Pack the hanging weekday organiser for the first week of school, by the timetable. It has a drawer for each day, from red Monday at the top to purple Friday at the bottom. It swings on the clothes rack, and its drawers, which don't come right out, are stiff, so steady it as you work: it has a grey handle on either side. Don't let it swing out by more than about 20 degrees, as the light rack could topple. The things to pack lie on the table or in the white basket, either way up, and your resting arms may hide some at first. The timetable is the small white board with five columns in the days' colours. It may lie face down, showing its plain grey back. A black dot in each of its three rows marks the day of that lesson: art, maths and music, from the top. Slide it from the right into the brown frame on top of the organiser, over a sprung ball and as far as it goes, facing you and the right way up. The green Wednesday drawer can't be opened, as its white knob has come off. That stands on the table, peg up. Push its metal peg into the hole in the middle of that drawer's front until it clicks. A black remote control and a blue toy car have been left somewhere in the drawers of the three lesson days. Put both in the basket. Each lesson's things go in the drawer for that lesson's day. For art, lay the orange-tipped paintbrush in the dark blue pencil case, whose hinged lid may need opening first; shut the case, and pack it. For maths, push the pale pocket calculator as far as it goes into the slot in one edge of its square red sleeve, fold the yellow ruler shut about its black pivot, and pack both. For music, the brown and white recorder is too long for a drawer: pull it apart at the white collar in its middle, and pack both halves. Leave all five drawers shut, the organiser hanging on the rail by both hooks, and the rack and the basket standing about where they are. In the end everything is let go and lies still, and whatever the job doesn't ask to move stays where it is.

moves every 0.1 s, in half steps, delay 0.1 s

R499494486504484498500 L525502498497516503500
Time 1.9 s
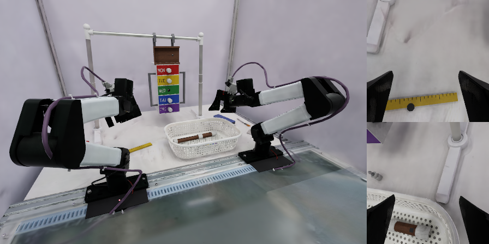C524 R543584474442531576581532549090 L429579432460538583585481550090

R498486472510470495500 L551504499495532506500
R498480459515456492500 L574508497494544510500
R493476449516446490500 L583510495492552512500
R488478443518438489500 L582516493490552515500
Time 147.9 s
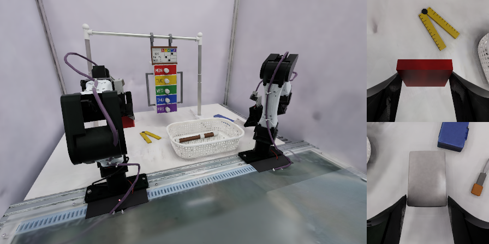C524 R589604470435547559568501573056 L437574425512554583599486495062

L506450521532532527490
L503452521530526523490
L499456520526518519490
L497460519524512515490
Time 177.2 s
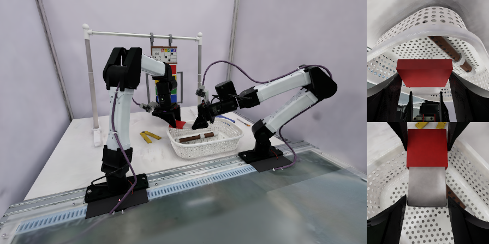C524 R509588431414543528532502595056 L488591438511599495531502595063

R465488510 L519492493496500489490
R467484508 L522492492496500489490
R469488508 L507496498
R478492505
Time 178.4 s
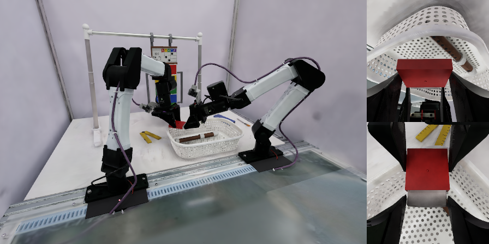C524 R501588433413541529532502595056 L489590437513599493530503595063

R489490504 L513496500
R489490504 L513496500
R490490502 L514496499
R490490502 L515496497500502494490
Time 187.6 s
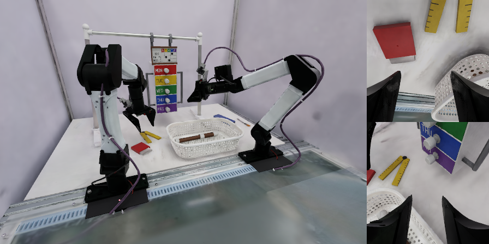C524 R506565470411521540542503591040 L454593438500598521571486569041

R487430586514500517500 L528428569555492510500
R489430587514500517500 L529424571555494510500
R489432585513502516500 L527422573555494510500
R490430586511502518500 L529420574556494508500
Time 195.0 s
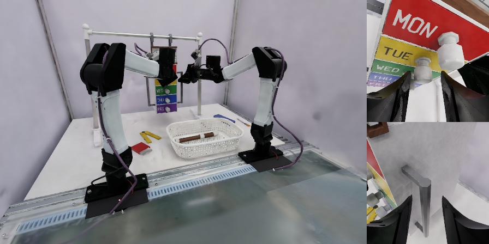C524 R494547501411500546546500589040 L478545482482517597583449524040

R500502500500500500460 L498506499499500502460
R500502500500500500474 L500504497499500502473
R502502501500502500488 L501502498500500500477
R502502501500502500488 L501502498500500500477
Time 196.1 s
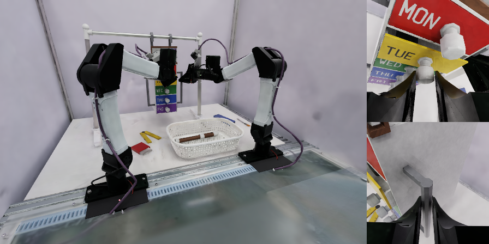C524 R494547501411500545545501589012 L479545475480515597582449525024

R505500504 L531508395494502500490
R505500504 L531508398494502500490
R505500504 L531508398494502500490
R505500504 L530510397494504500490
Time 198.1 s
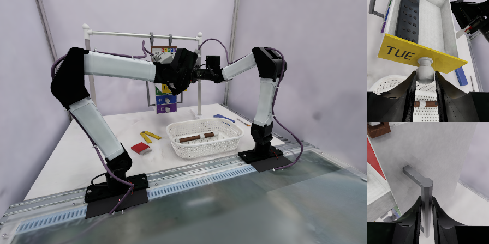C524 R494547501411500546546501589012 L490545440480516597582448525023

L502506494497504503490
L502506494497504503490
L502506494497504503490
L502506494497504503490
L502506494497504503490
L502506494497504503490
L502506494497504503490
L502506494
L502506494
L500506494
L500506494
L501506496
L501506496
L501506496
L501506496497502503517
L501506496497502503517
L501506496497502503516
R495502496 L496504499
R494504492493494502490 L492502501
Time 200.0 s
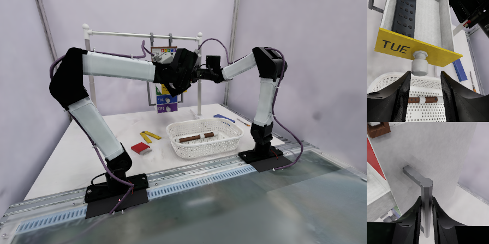C524 R495547502412499548548497588012 L492546439483518597583449523039

R494504492493494502490 L493500502
R494504492493494502490 L493498502
R494504492493494502490 L501492480
R494502492493494502490 L508486457500496500500
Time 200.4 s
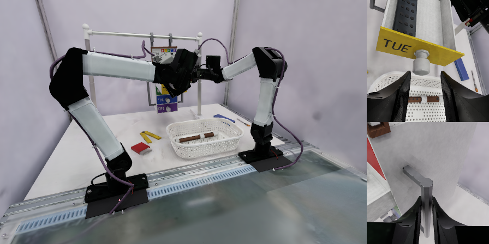C524 R495547502412499548548498588012 L491547438483518597584451524039

R495502493494494500490 L506442455491496508500
R495502496 L497392469484494515500
L476378506474494525500
L458410525465496536500
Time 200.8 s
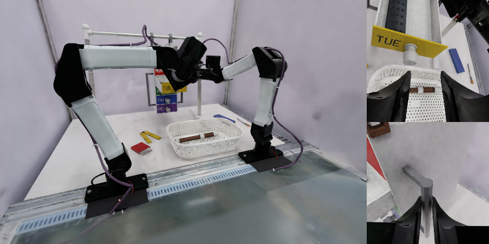C524 R494547501412500547547499588012 L496531433485522596584452524039

L446478548455500543500
L451522564453506544500
L464544561455512538500
L474546565459516530510
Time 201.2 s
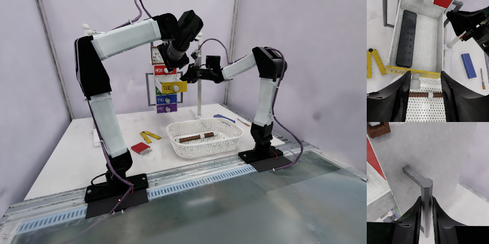C524 R494547501411500546546500589012 L486527443476536590590472535039

L483536570462518523510
L485528571467516517508
L495520556476514513500
L498518546480514512500
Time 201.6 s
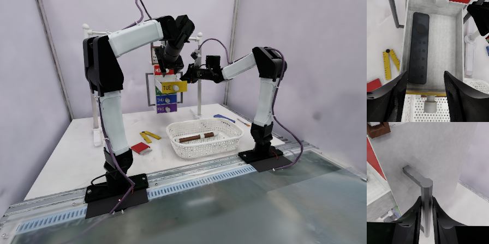C524 R494547501411500546546500589012 L481532453475549584593487535049

L500514540482514509500
L494508542485510506500
L492508540488506505500
L496508536489506504500
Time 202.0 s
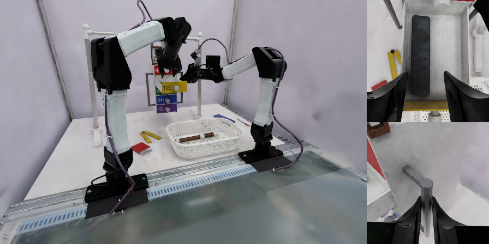C524 R494547501411500546546500589012 L480534458476555580595494532049

L500506528492506504500
L500504528493504502500
L498502527493504502500
L497502529496504502500
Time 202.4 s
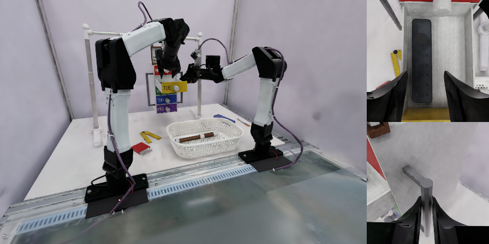C524 R494547501411500546546500589012 L479536461476558578595498530049

L498504527496502502500
L499502520
L503500518
L503498515
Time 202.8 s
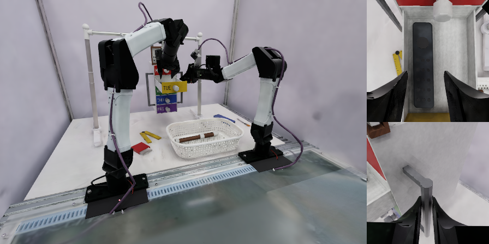C524 R494547501411500546546500589012 L478537462476559577596501529049

L503496515
L503496515
L503496515
L502496513
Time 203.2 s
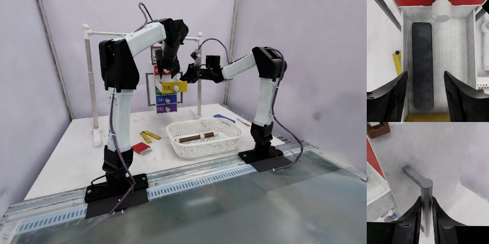C524 R494547501411500546546500589012 L478536463476559577596501529049

L502496510
L503496505
L503496503
hold
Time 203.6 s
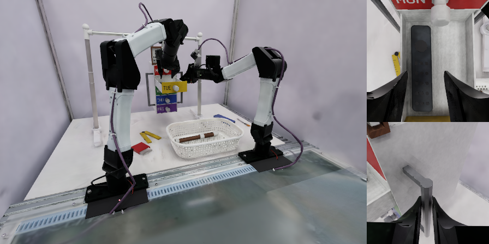C524 R494547501411500546546500589012 L478536464476559577596500529049

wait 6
L499504502
L496510502
L494516500
L490522497
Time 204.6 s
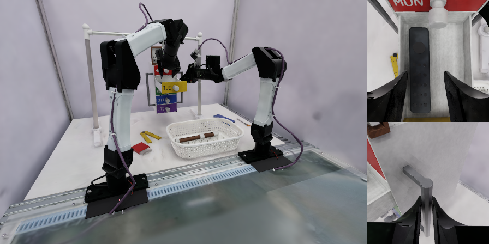C524 R494547501411500546546500589012 L479538465477559577596499529049

L490512494
L489496491
L489498488
L489506488
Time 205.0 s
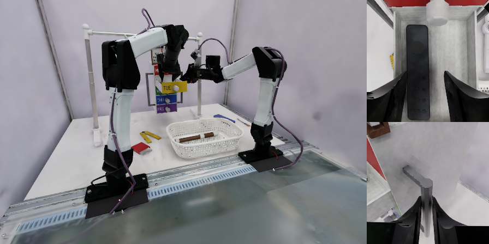C524 R494547501411500546546500589012 L479541466476560577596500529049

L488508487
L491510489
L494508492
L492510491
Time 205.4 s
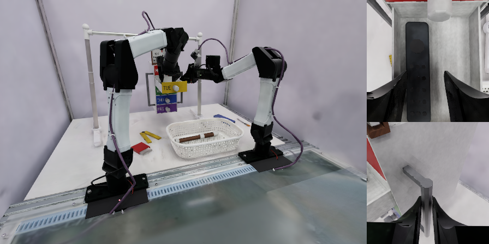C524 R494547501411500546546500589012 L479544466476560576596501529049

L492502491
L493508489
L495514490
L496518489
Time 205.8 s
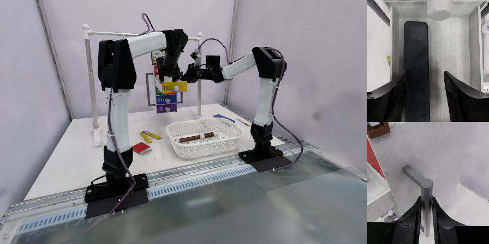C524 R494547501411500546546500589012 L479544466477558578596499529049

L498520490
L496520489
L496520489
L496520486
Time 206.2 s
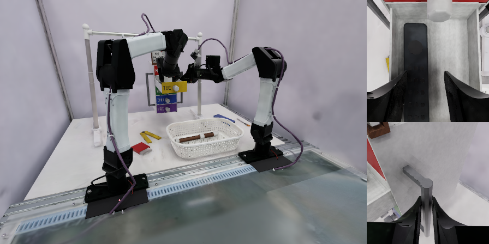C524 R494547501411500546546500589012 L479544466477557579596497529049

L496522486495500503500
L496520486495500503500
L496520486495500503500
L495520488492500504500
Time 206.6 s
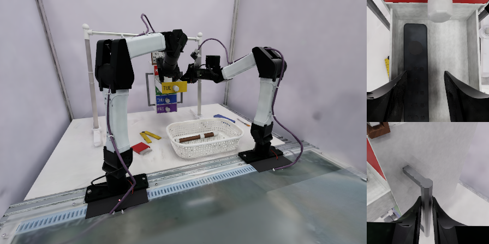C524 R494547501411500546546500589012 L479544466478556580595496530049

L493520486490500505500
L493520486490500505500
L495520488490500505500
L495520488490500505500
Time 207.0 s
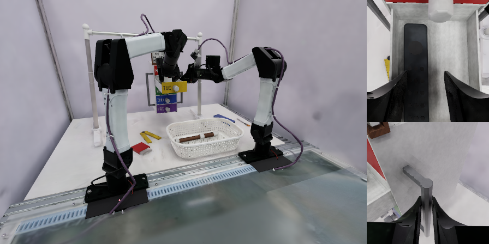C524 R494547501411500546546500589012 L479544466477556580595496530049

L495518490492500504500
L496518492492500504500
L496518492492500504500
L496518492492500504500
L496518492492500504500
L496518492492500504500
L496518492492500504500
L496518492492500504500
L496518492492500504500
L496518492492500504500
L496510492495500503500
L496502492496500502500
L496494492497500500500
L496488492498500499500
L496488492498500499512
L496488492500500497512
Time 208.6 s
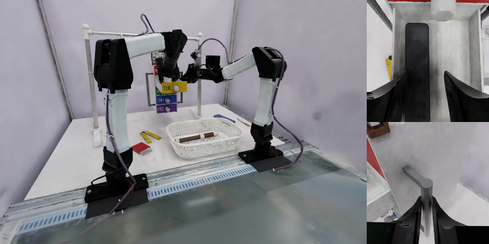C524 R494547501411500546546500589012 L478544466476556579595497530052

L501486496503502497509
L497486497
L494486498
L494486498
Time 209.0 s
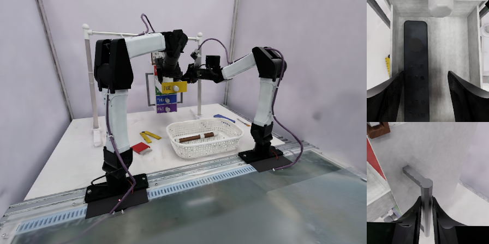C524 R494547501411500546546500589012 L479544465478557579596497529060

L494486498
L494486498
L494486498
L493488499
L493488502
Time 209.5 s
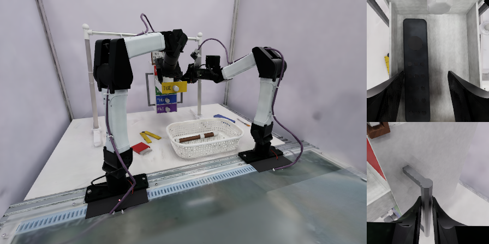C524 R494547501411500546546500589012 L479545464479558579596496528060

L492488504
L492488504
L492488504
L492490504
L493490505
L495492506
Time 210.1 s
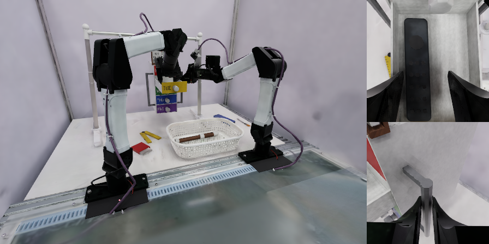C524 R494547501411500546546500589012 L479544464479557579596496528060

L498494506
L496494505
L498494506
L498494506
L498494506
L496494505
L498494506
L498496506
L499496504
L499496504
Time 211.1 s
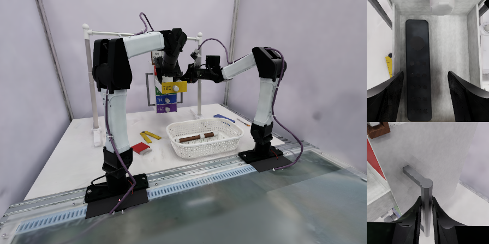C524 R494547501411500546546500589012 L479543464478556580596496529060

hold
hold
hold
hold
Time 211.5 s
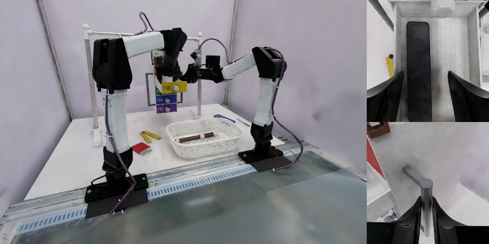C524 R494547501411500546546500589012 L478543464478556580596496529060

hold
L503504500
L503504500
L503508500497500500500
L503512500
L503516500494500500500
L503520500493500502500
L503524500493500502500
L503530500492500504500
L503534500490500505492
L503538500489500504492
L504538498489500504493
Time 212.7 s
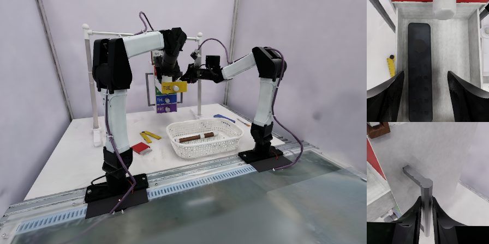C524 R494547501411500546546500589012 L477543465476555580595497531052

L510536498490504502500
L513534498490504502500
L513534498490504502500
L513534498490504502500
L513534498490504502500
L511534496490504502500
L511530496492504501500
